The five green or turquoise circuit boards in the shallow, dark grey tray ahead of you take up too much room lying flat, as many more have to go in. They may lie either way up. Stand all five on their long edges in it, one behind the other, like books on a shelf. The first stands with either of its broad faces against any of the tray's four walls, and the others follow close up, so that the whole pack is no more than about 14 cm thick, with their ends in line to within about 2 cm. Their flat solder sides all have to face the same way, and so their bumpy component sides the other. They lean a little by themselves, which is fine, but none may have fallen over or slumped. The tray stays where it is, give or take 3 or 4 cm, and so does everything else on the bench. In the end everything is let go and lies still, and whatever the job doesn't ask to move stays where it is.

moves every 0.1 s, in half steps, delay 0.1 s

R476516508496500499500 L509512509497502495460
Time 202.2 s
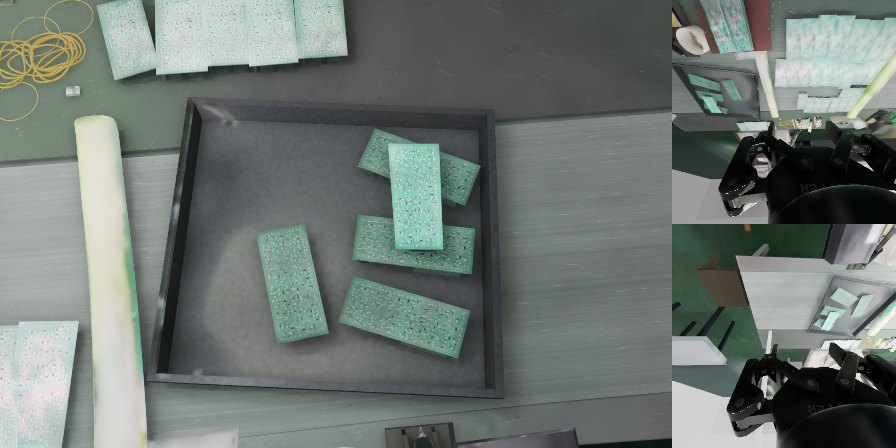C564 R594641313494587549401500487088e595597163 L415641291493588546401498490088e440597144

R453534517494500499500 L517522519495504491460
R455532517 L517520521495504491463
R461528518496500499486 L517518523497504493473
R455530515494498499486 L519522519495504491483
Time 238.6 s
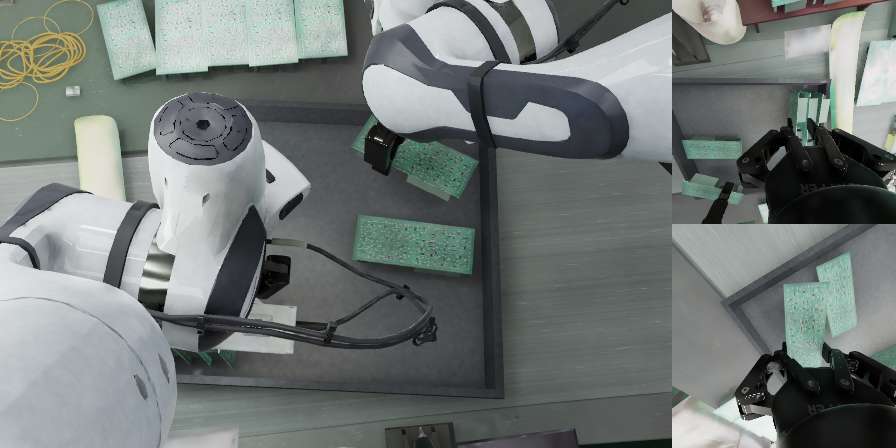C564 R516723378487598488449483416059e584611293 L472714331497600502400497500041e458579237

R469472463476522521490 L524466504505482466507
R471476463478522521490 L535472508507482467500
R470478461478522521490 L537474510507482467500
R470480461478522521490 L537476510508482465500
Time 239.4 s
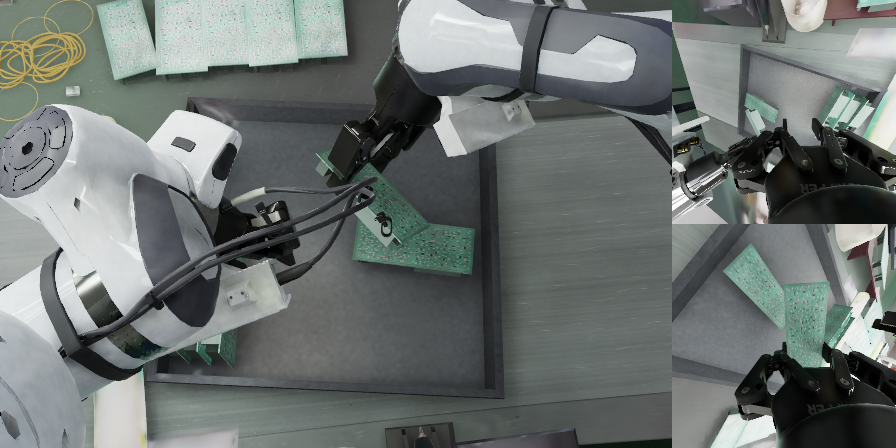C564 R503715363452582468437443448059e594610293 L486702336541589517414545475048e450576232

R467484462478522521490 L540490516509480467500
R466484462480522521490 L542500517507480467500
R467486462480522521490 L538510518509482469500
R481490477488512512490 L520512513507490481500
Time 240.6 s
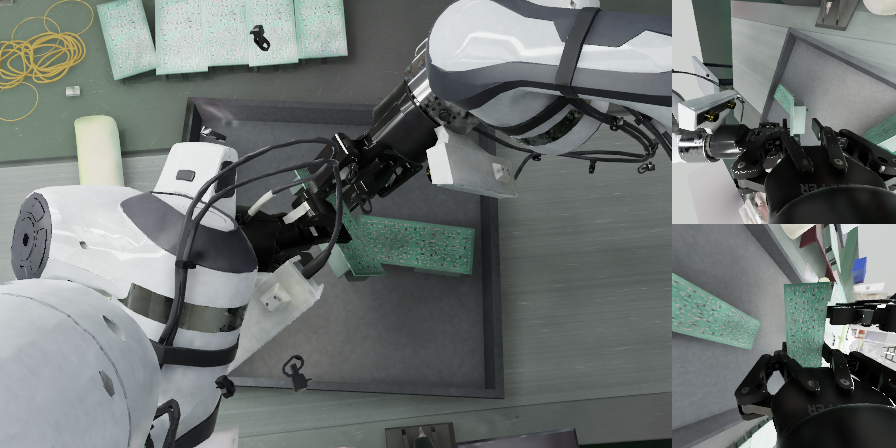C564 R496712354434567466440426470059e602610292 L500707341560574530434567466048e455580239

L503510505500498500488
L503510505500498500488
L504508503502500500491
L502506502
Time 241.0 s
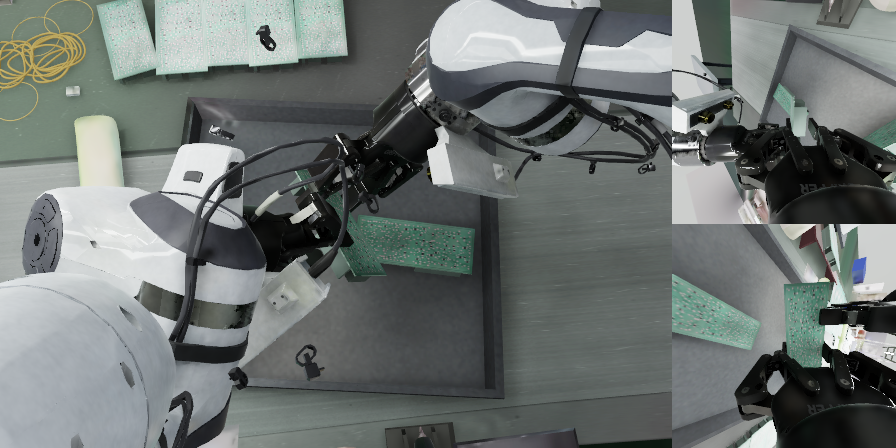C564 R496712354434567466440426470059e602610292 L501709342560574530434567467036e457581240

hold
L496502499
L496502499
hold
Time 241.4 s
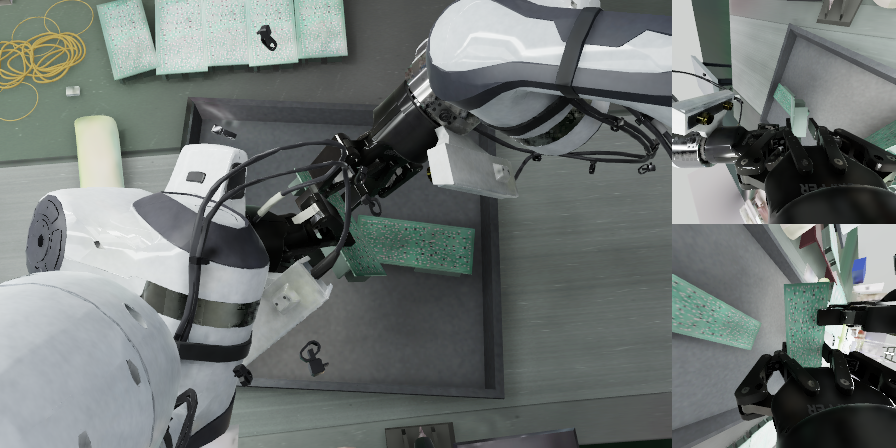C564 R496712354434567466440426470059e602610292 L501709342560574530434567467036e457581240

hold
hold
hold
L500502502500500500464
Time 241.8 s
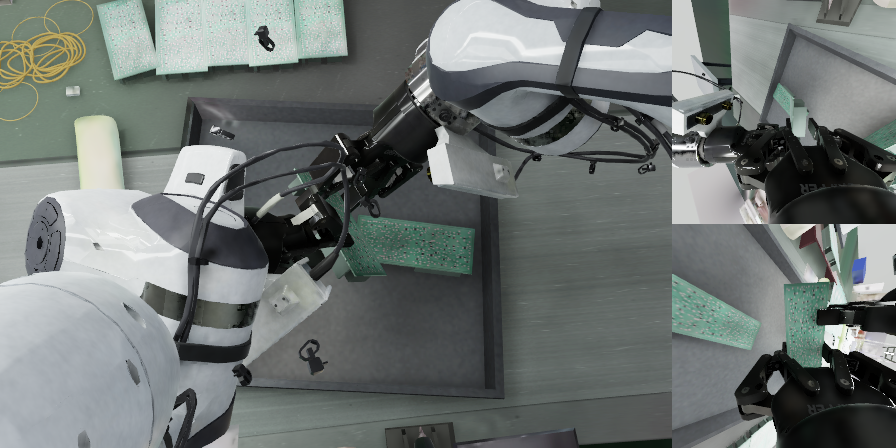C564 R496712354434567466440426470059e602610292 L501709342560574530434567467036e457581240

L499506504500500500464
R500500500500500500514 L500504502500500500467
R500498500500500500513 L498504502498500502476
R502496500500498500513 L496504501498500502476
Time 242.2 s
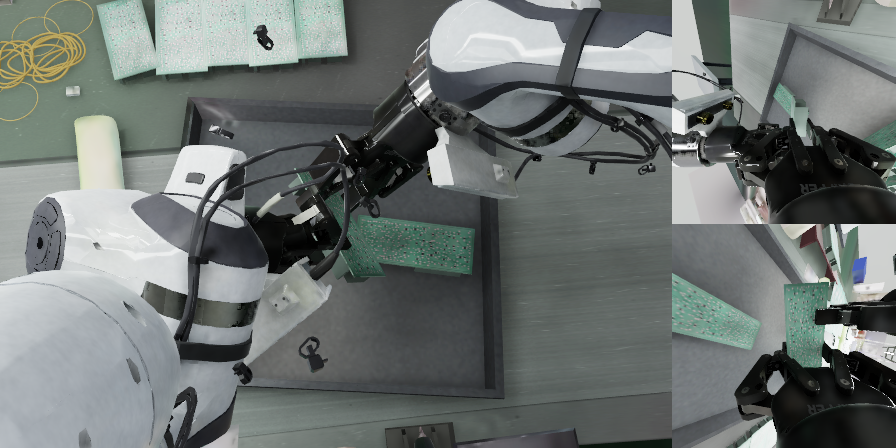C564 R496712354433567466441425470066e602610292 L501709342560574530434567467024e457581241

R506496503500500500506 L498502502500500500476
R517488509 L496504499
R524480512 L491510494
R527480510509486493500 L480508489496508514490
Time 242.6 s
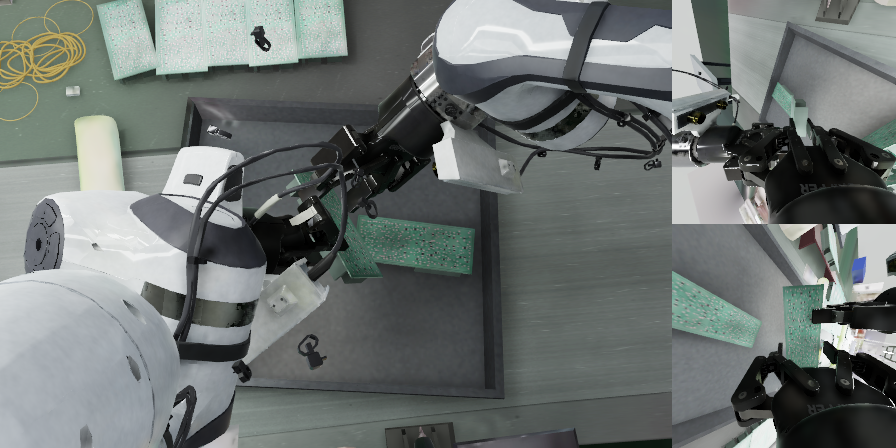C564 R499709356433567467440425470072e602609291 L500710342560574531434567467024e457581240

R521488507518474487500 L472500485494516527490
R519498505521472481500 L470492485491518533490
R522502503521474481500 L473492479491518533490
R530510501521474483500 L469498479491518533490
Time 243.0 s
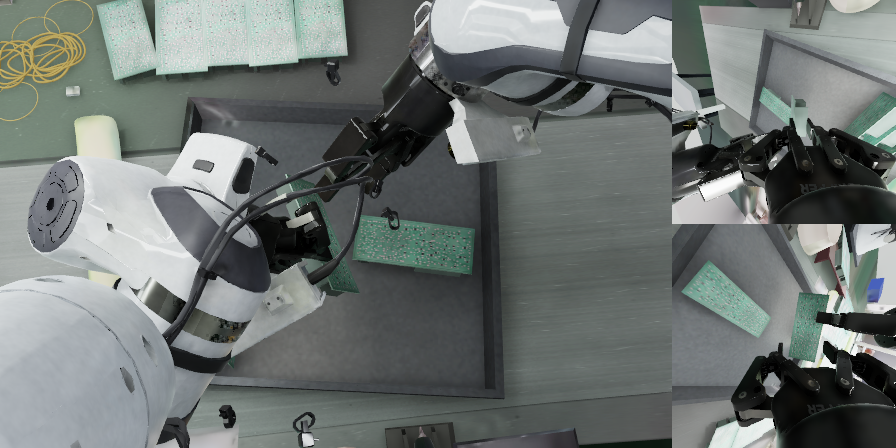C564 R503706357448578466441438448072e599605289 L494711339546586520417550474024e456580239

R528512500521472483500 L469496481493518533490
R525518498521472483500 L469496481493518533490
R523518498523474483500 L467498479493518533490
R523520498523474483500 L469496481493518533490
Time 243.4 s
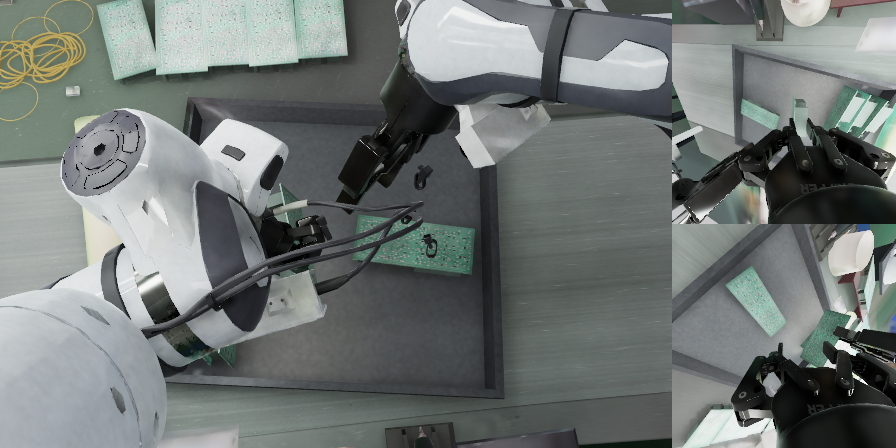C564 R508709356464588469448454428072e595601286 L488711335526596510405528485024e456579236

R523522498523474483500 L469496481493516533490
R521522497523472483500 L468496483493516533490
R518524499523472485500 L470498485493518533490
R519524497523474485500 L470504485492518535490
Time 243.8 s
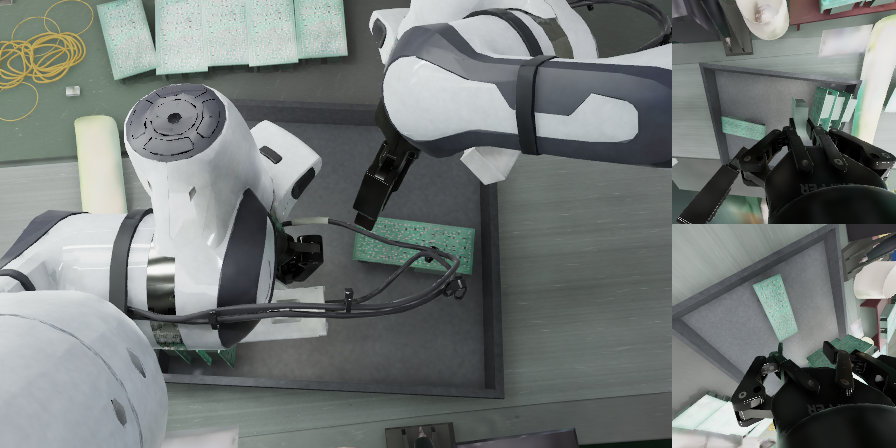C564 R513713355480596479461472412072e591597283 L482711331505600503400505498024e458579235

R516524499523474483500 L472510487492516535490
R510516500514486490500 L485506496497508520490
R506514499511486492500 L494500501501502506490
R512516504514480490500 L493496503
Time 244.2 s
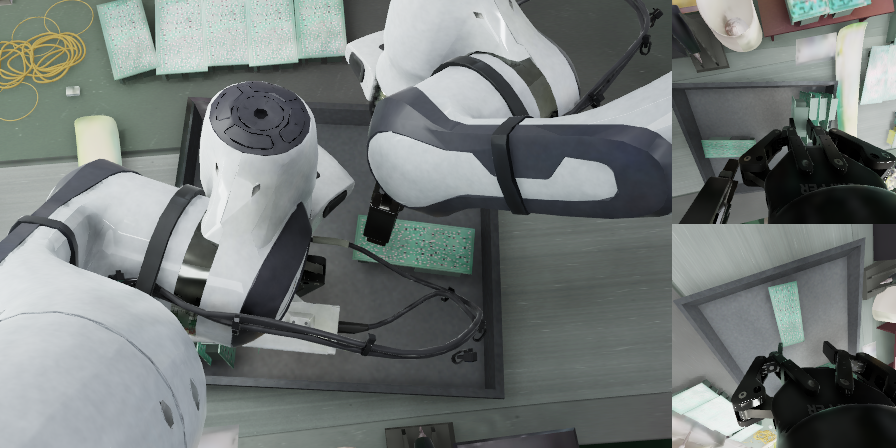C564 R515716355490599488472485405072e588594281 L479712330490599500401490505024e460579235

R508518499516484488500 L496498499
R500514498511490492500
R506514503509490493500
R506518503509490495500
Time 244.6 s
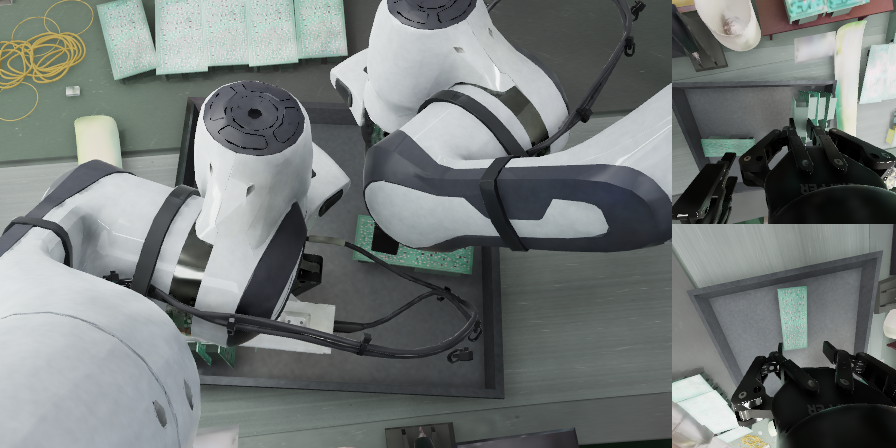C564 R517719354498600495481495402072e586593279 L479712330490599501401490506024e460579235

R502518500509490495500
R502514500507494495500
R501504504
hold
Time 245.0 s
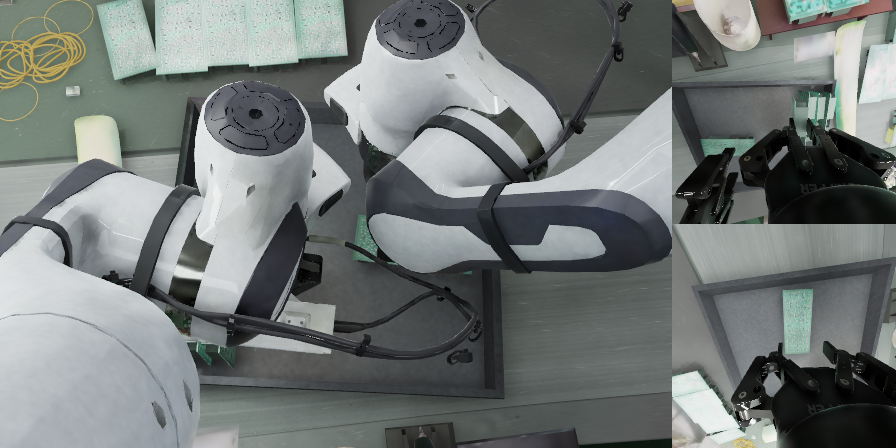C564 R517721354500600499486499401072e585593279 L479712330489599501401489505024e460579235

hold
hold
hold
R500524500 L498524500
R500544500 L496546499
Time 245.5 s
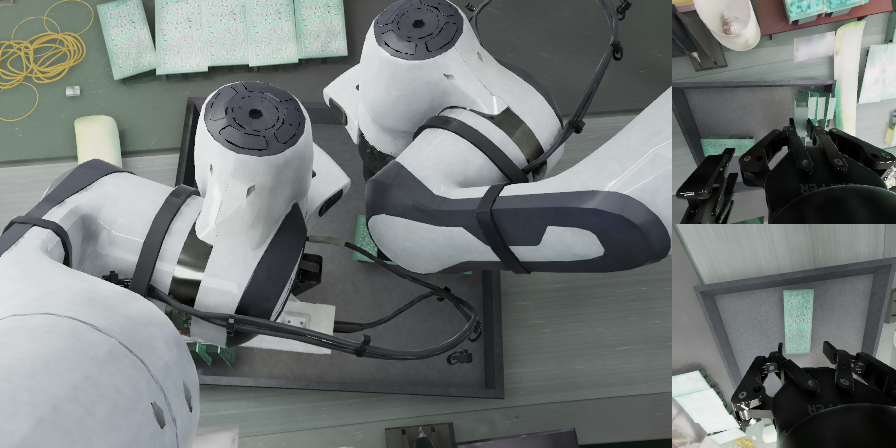C564 R517722354501600500486500401072e584594280 L478712330489599501401489505024e461580236

R500556500 L496562501
R500546502 L499556504
R499536504 L499540504
R498536502 L497534504
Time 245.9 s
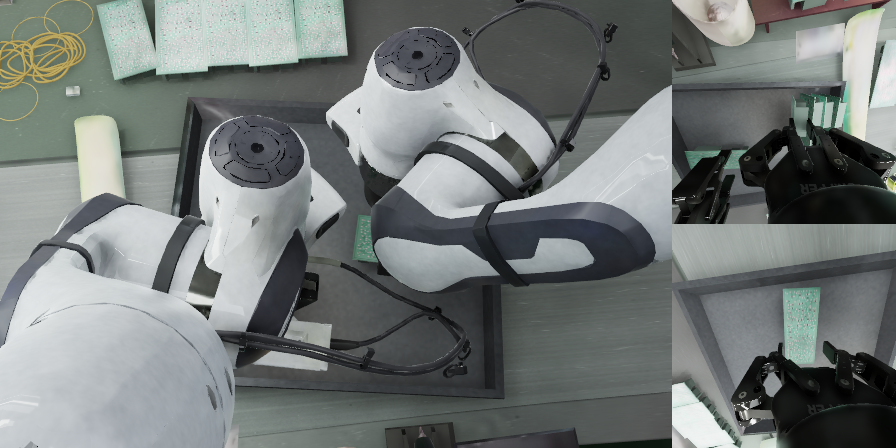C564 R517732354501600500486500401072e583598284 L477723329489599501401489505024e465583240

R498532502 L497524504
R499522504 L500518502
R499506504500500500460 L504508503498500498514
R498500502500500500460 L502506502498500498505
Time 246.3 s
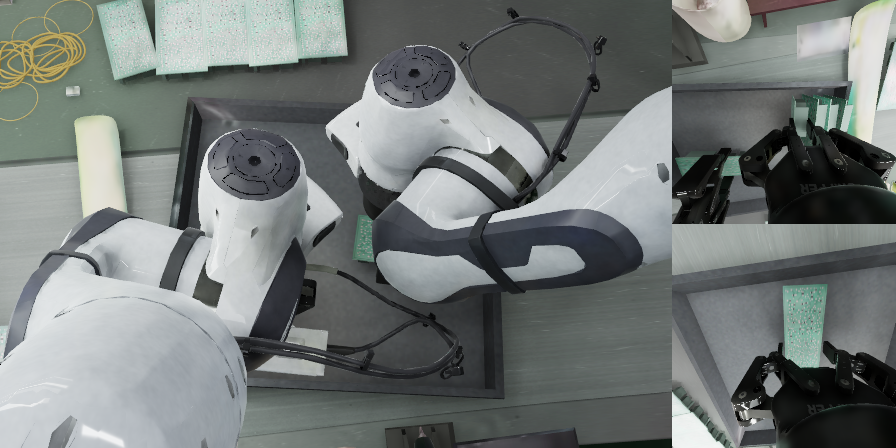C564 R517736354500600500486500401068e582600286 L477727330489599501401489505024e466585242

R498496500500500500460 L502502502498500500505
R500492500500500500460 L502500500
R500472500500500500460 L502488500
R500452498500500500460 L498478500
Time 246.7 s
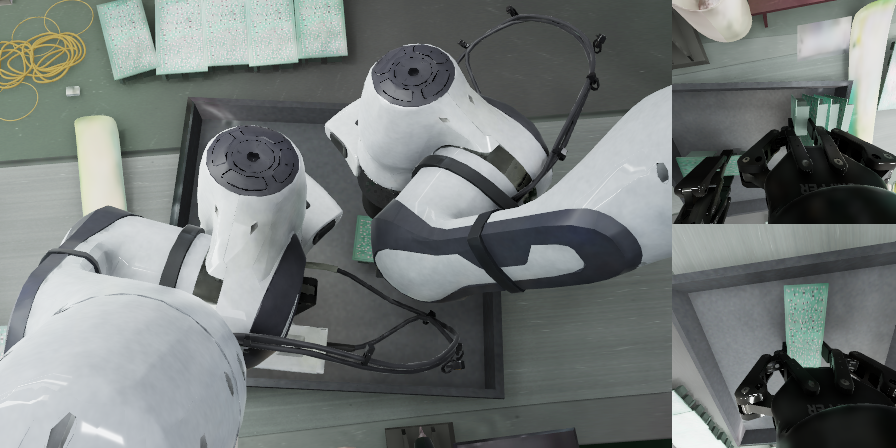C564 R517735355500600500486500401059e583599285 L477726330489599500401489506029e465584241

R499448496491510507490 L496462499
R495458493482520513490 L494454497
R492472497477524517490 L500456498502494490519
R486474498477526517490 L504462499505488481519
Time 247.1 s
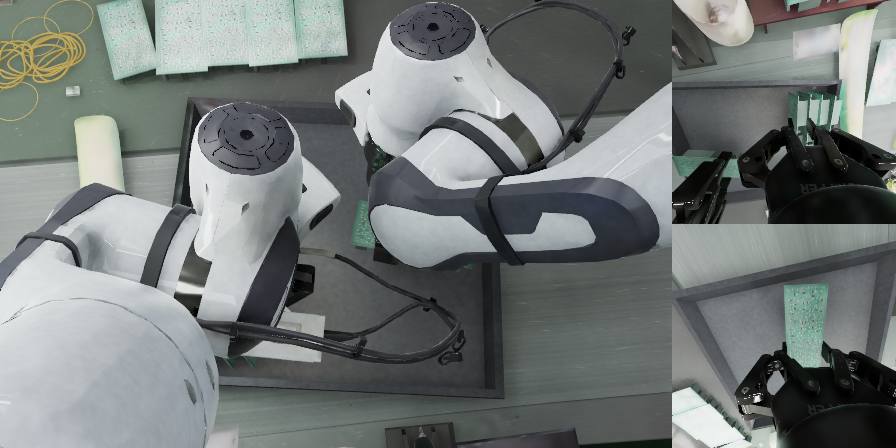C564 R517726354493599491474489404059e586597283 L477717330492600501400492504031e461581238

R479474495477526517490 L508470499506484473517
R476472496477526517490 L512474500505484470507
R478476497479526515490 L520476503505484470500
R474478496479526515490 L521476505505484470500
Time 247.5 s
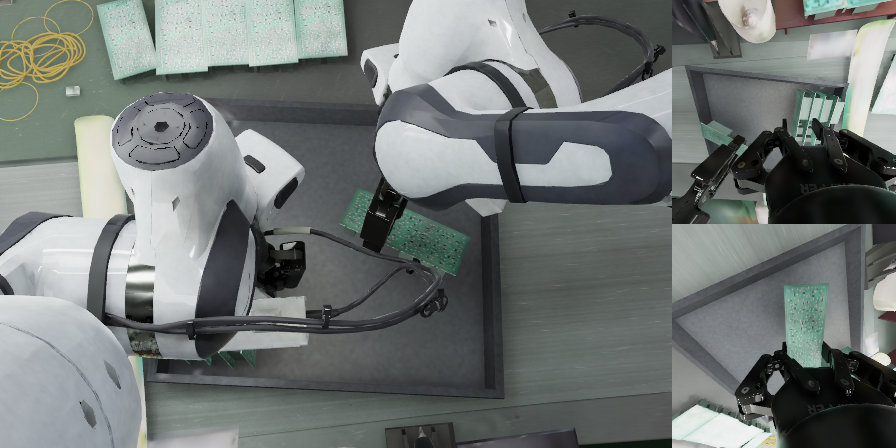C564 R512721354479595478457471414059e590599285 L479710331511599505401512491048e454577233

R473480494477526517490 L523478506507484471500
R472478496477526517490 L525478506507486469500
R476480498477526517490 L527480506507486471500
R472482496479526517490 L529482507507484471500
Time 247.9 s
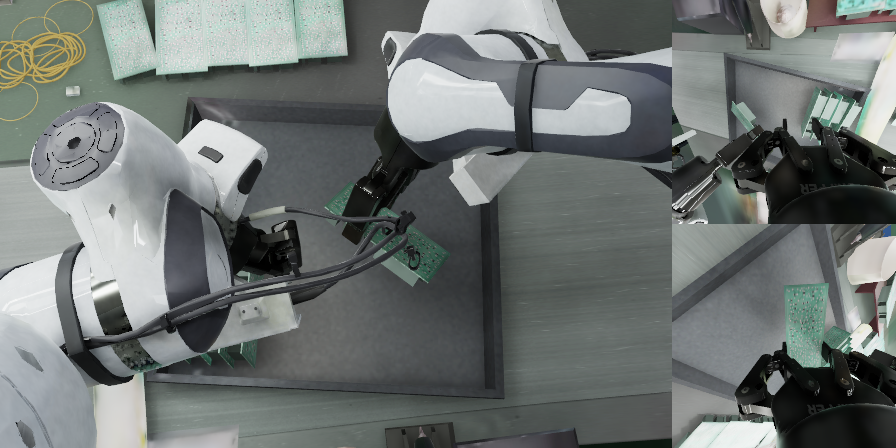C564 R507717353463588470446453430059e593602287 L484705332531594512408533481048e450575231

R470482495479526517490 L531484509507484471500
R470484497479526517490 L531486509507484471500
R468484497479526517490 L530490513507484471500
R468484497479526517490 L534492514509484471500
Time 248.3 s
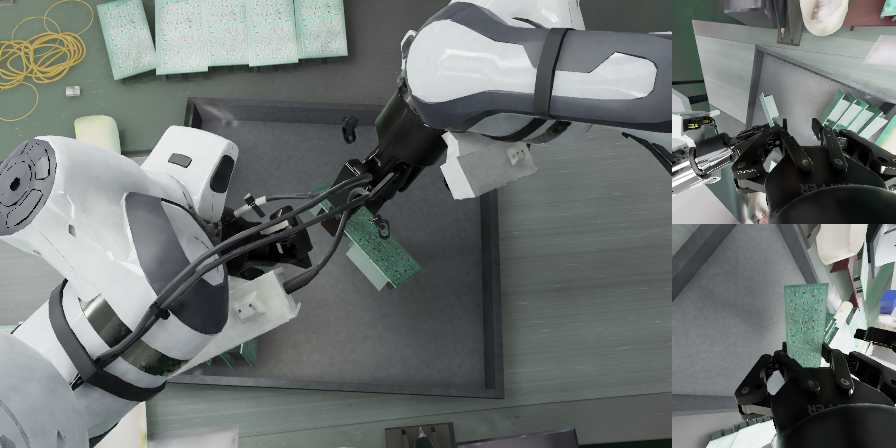C564 R501714352447577465440437450059e597605289 L490701334548585521420552471048e449575230

R470486495479528517490 L532502513509484471500
R470486495479528517490 L530512515507484471500
R482492497488516510490 L526522516505490483500
R494496499 L522524518503498494500
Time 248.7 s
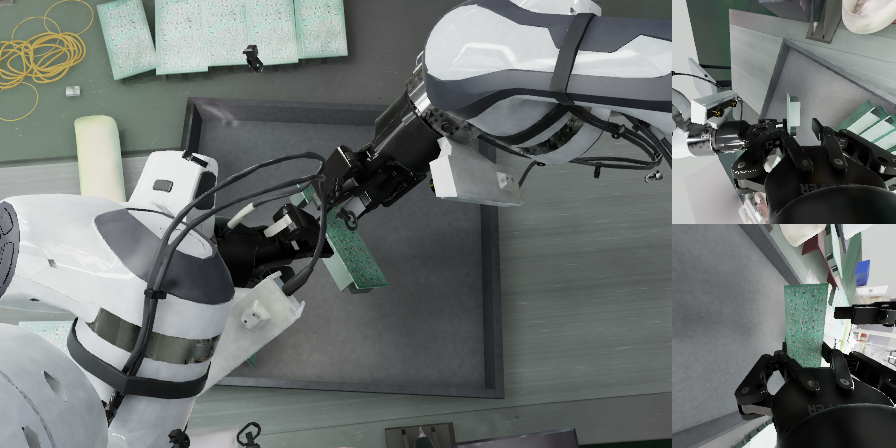C564 R496712351434567466440426470059e600607290 L496703336560574530434567466048e451576232

R498494502 L520522513
R500494502 L513514510
R500496500 L509512507
L511512508
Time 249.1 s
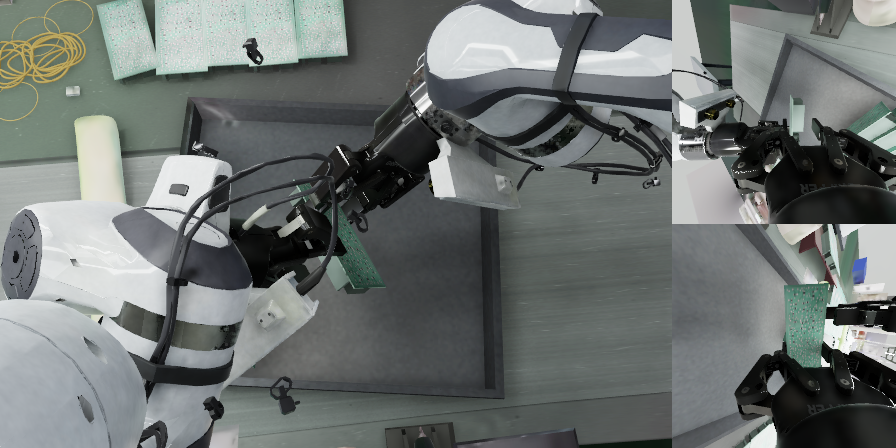C564 R496712351434567466440426470059e601607290 L499706338560575530433567466048e454578236

L513514508
L511514508
L509510507500500500488
L507510507500500500488
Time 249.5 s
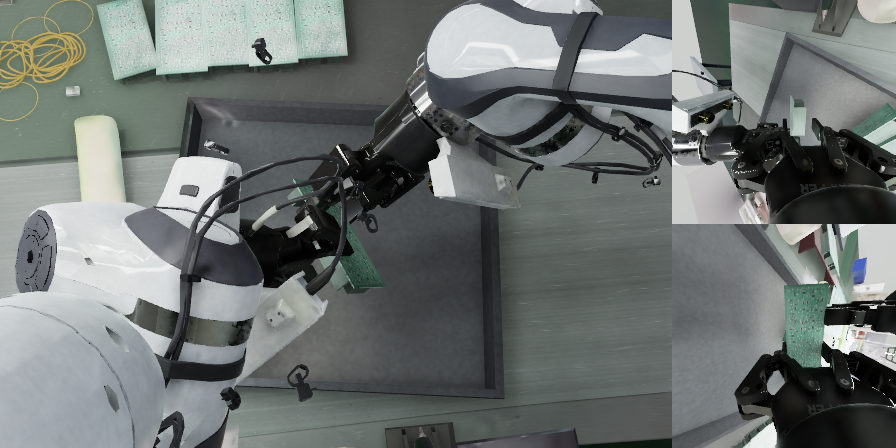C564 R496711351434567466440426470059e601607290 L500708339560575530433567466046e455579237

L507508505500498500491
L506506503
L504502503
hold
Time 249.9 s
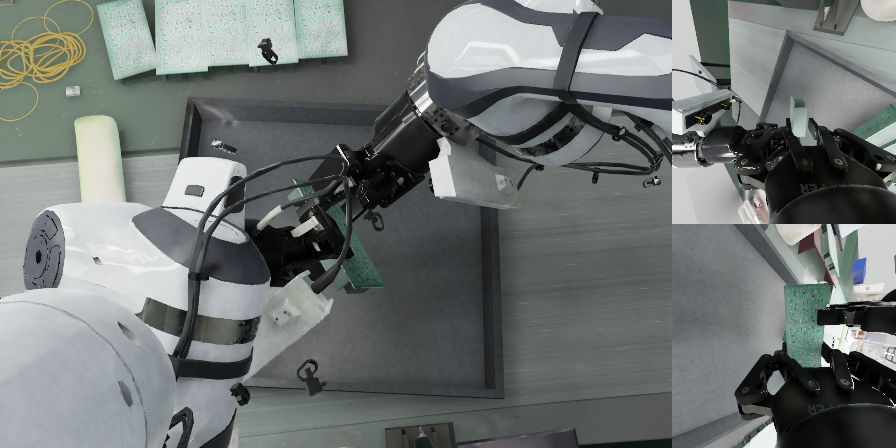C564 R496711351434567466440426470059e601607290 L501709339559575530433566466036e456580238

hold
hold
hold
hold
hold
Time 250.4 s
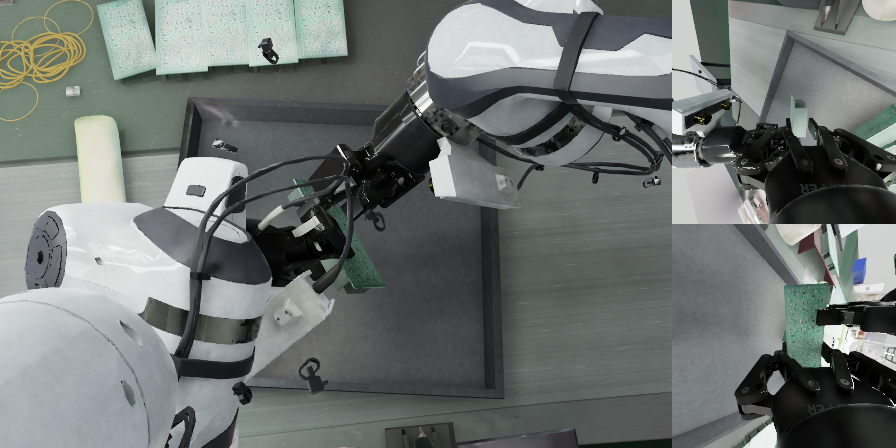C564 R496711351434567466440426470059e601607290 L501709339559575530434567466036e456580238

hold
hold
L497504504500500500464
L497506506500500500464
R500500502500500500514 L497504504500502498467
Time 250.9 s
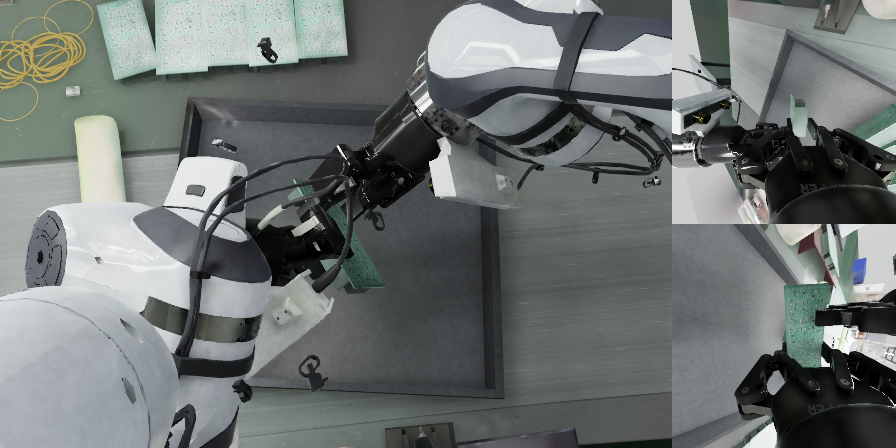C564 R496712351434567466440426470059e601607290 L501709340559575531434567466024e456580239

R500500500500500500513 L498500500500502500476
R502496500500498500513 L498500500500500500476
R506494503500500500506 L500498500500500500476
R515486508 L497504495
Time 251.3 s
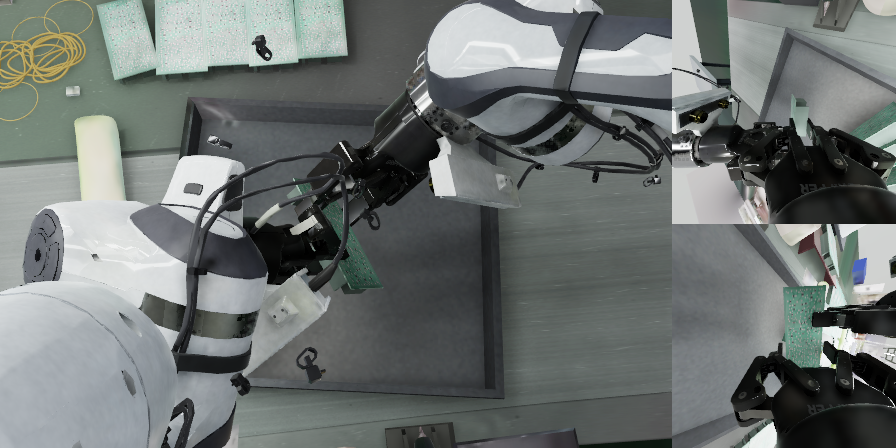C564 R496711351434567466440426470072e601606290 L501709340560574530434567466024e456580239

R522480512 L491510494
R532468515500500500515 L482508489498508514490
R536464518500498502516 L478500488494516525490
R539460520500498502513 L480490489491518533490
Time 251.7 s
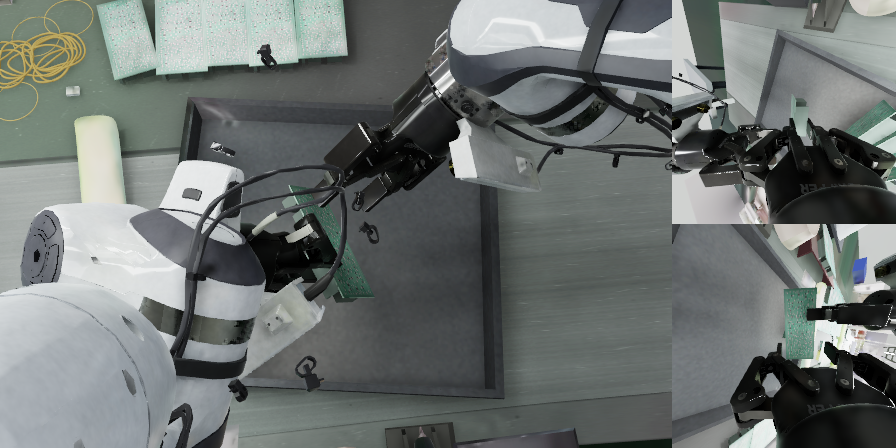C564 R503705354434567466440426470085e603604288 L497712338554580526426560470024e456580239

R541458523 L480490487493518531490
R524476514 L485498490495510519490
R519480509 L486498488495510519490
R518482511 L482498487494516527490
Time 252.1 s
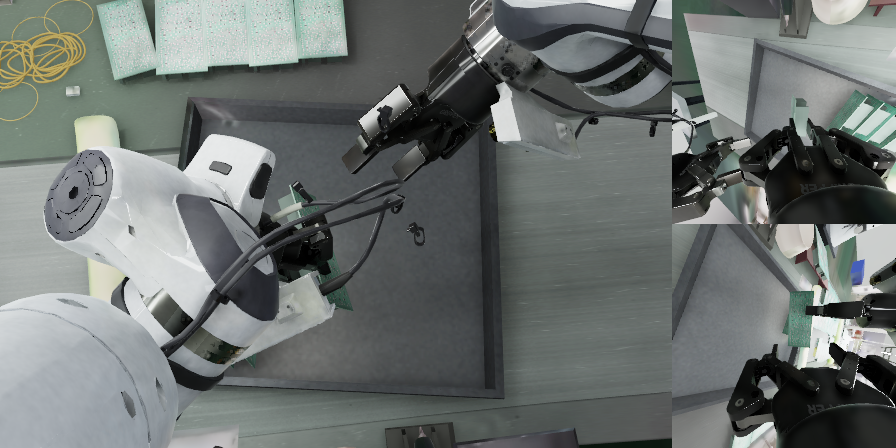C564 R509698358434567466441426470088e605602285 L495711336542589518414545476024e456579237

R518484511 L485494492495510521490
R510492504 L485494490495510519490
R494506497 L478498486494516525490
R494506501 L476498484491518533490
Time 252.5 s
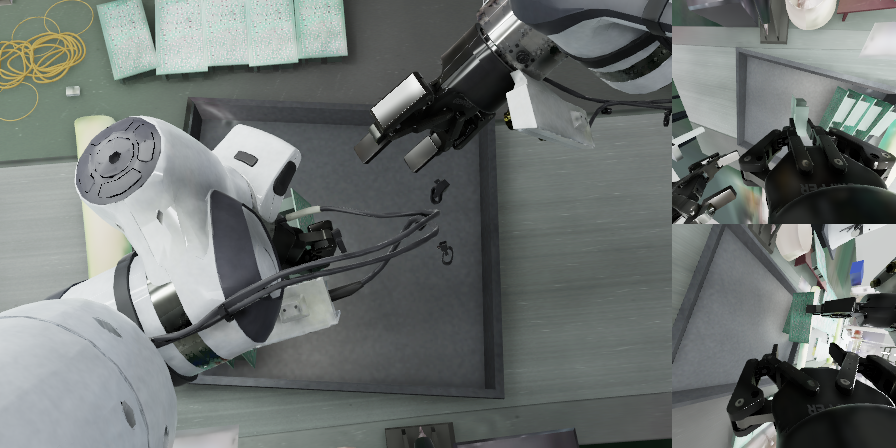C564 R511696359434567466441426470088e606601285 L491711334526596510405527485024e457579235

R499502504 L480494487493518531490
L485496492495510519490
L487498494497508518490
L485500492497510520490
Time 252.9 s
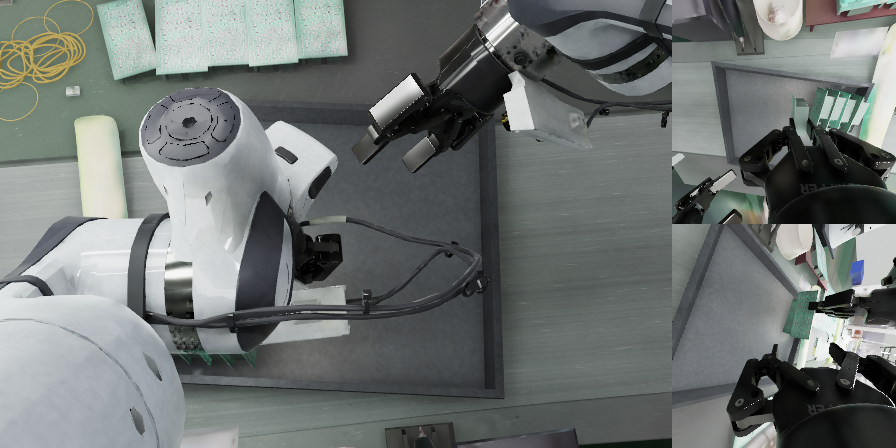C564 R511696359434567466441425470088e605601285 L488710332511599505401511494024e458579235

L483500491496510524490
L489502494495512521490
L485506496494512523490
L486508496496510524490
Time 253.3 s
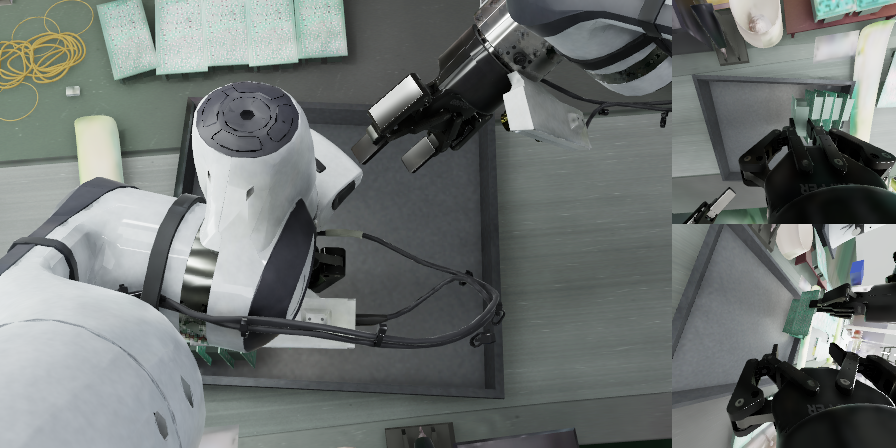C564 R511696359434567466441425469088e605601285 L486711330495600501400495503024e460579235

L492504497498506514490
L496498499
L493496503
hold
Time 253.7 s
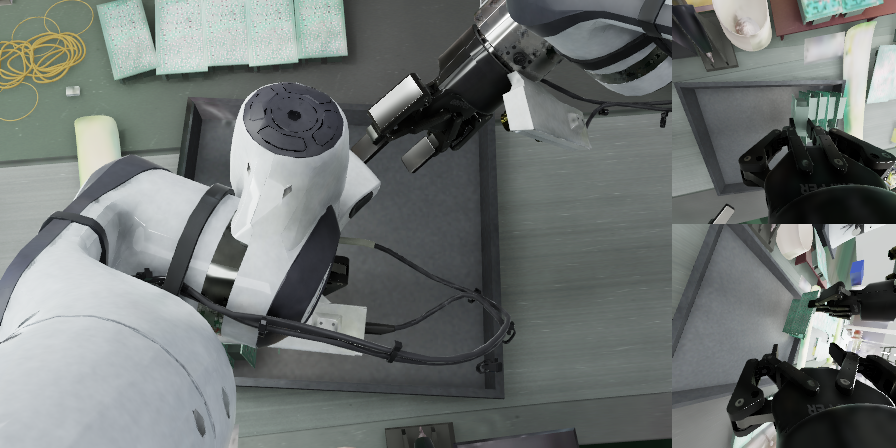C564 R511696359434567466441425469088e605601285 L485712330489599500401489505024e462580235

hold
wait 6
L496524499
L494544501
L495542503
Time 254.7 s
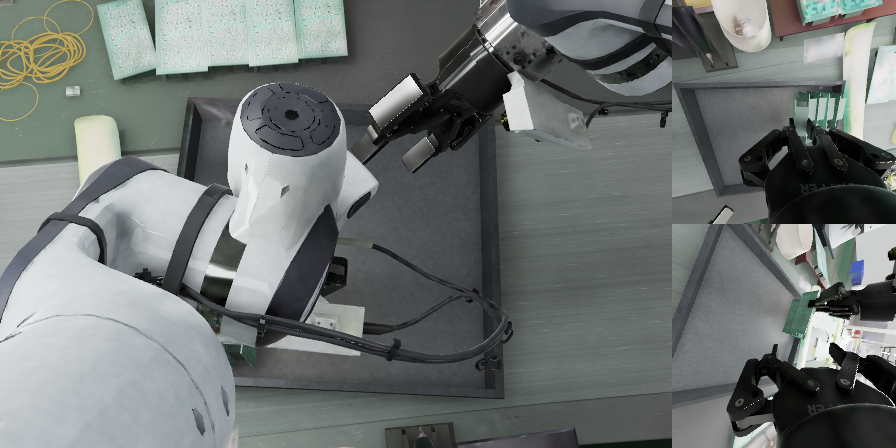C564 R511696359434567466441425469088e605601285 L484715329489599500401489506024e463581236

L499532504
L502522502
L496528501
L498526502
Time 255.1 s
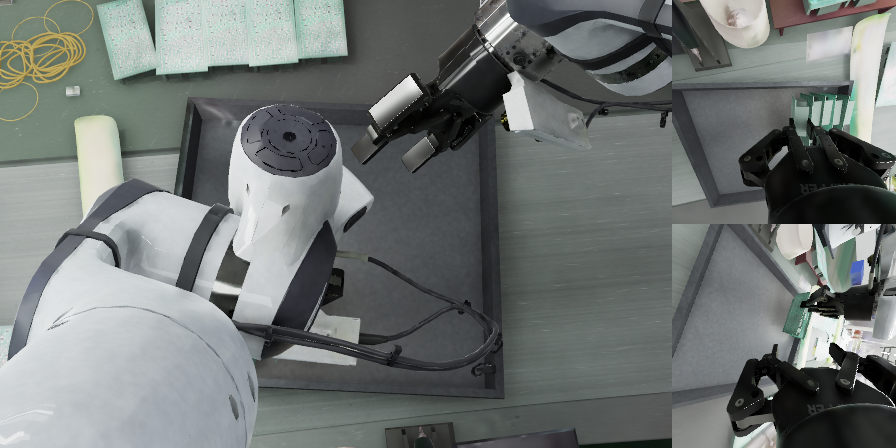C564 R511696359434567466441425469088e605601285 L483721329489599500401489506024e466583239

L500518502
L500514502
L497518504
L500520502
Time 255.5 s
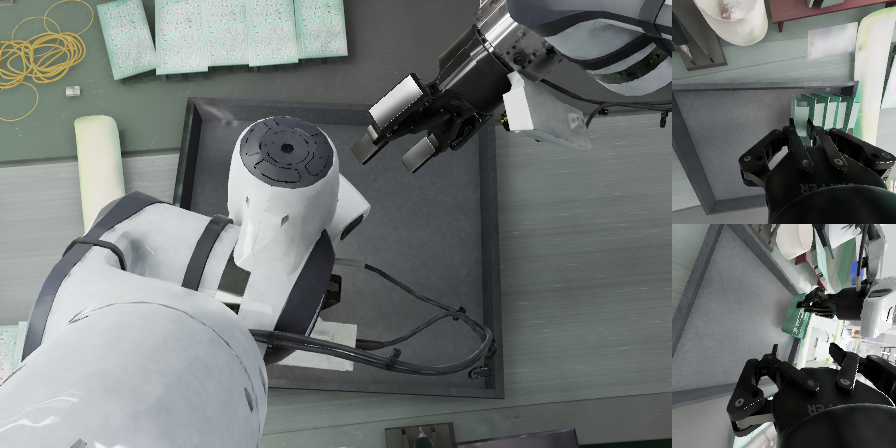C564 R511696359434567466441425469088e605601285 L483724329489599500401489506024e467585241

L500512502
L498510502
L500510502
L500510502502500498514
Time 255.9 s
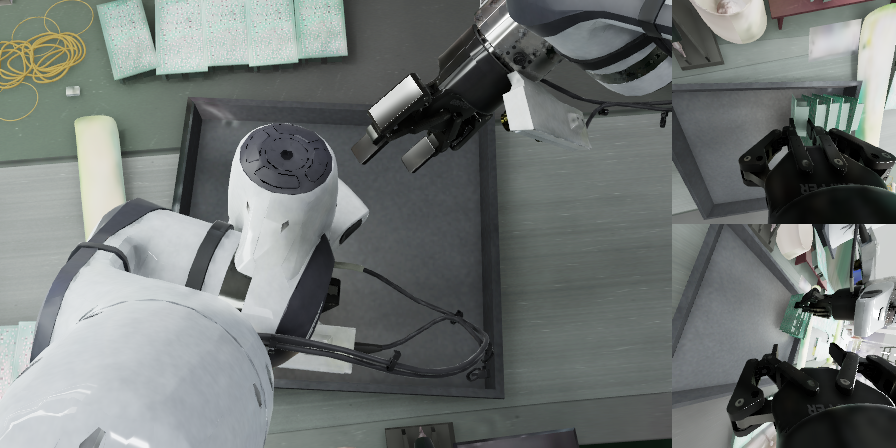C564 R511696359434567466441425469088e605601285 L483726329489599500401489506024e468585242

L500508502502500500505
L500504500500500500505
hold
hold
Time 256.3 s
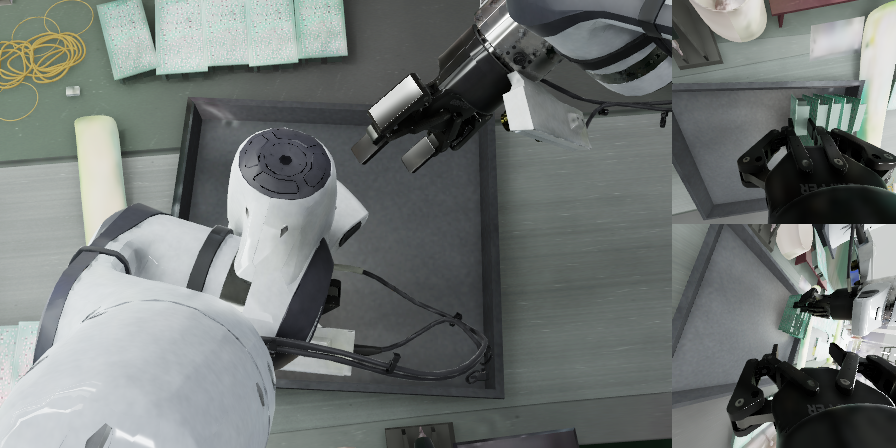C564 R511696359434567466441425469088e605601285 L483727329490599500401489505029e468586242

L500504502
hold
hold
hold
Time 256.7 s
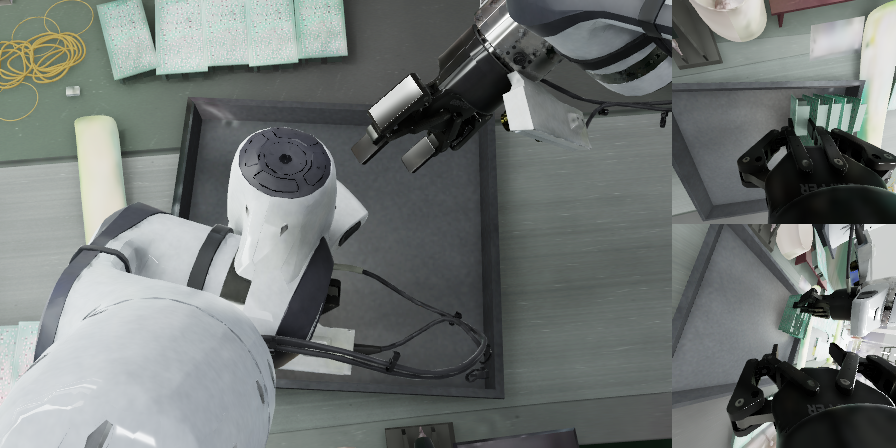C564 R511696359434567466441425469088e605601285 L483727330489599500401489505029e468586242

hold
L500498500
L500496500
L498484500
L496474499
L494458497
L493452495
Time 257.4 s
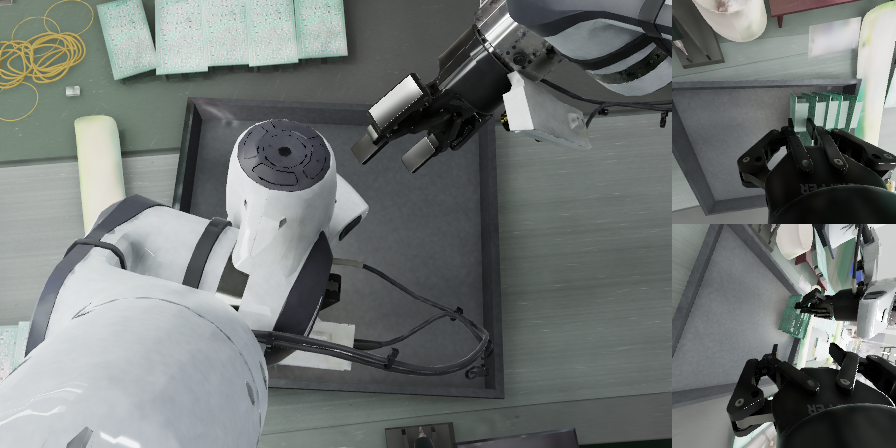C564 R511696359434567466441425469088e605601285 L483723330490599501401490506029e466584240

L497438493500500500540
L499426494500500500540
L501424494500498502540
L501432496498498502540
